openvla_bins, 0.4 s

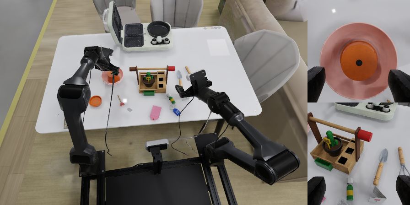R 155 -87 814, -37 -40 84, 90 -38 21, 82. L -255 -179 998, 8 21 98, 94 31 -14, 76. Camera 885, -1 -50 -87

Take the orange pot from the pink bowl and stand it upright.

128 128 128 128 128 128 255 129 130 142 128 128 128 232
